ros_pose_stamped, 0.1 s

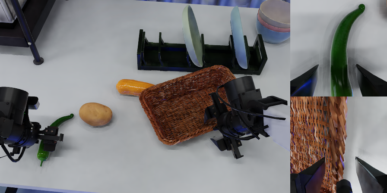R 296 -156 36, 33 31 -89, -80 -41 -44, 41. L 225 279 21, 36 -11 -93, -4 -99 10, 53. Camera -111 -32 711, 59 7 -80, 11 -99 -1
right_pose: {position: {x: 0.2964, y: -0.1563, z: 0.0361}, orientation: {x: -0.839, y: 0.493, z: -0.064, w: 0.223}}
right_gripper: {position: 0.0411}
left_pose: {position: {x: 0.2251, y: 0.2792, z: 0.0211}, orientation: {x: 0.981, y: -0.008, z: 0.184, w: 0.053}}
left_gripper: {position: 0.0525}

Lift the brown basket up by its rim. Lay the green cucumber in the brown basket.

right_pose: {position: {x: 0.3000, y: -0.1525, z: 0.0306}, orientation: {x: -0.839, y: 0.489, z: -0.066, w: 0.229}}
right_gripper: {position: 0.0000}
left_pose: {position: {x: 0.2282, y: 0.2783, z: 0.0171}, orientation: {x: 0.981, y: -0.004, z: 0.189, w: 0.053}}
left_gripper: {position: 0.0127}
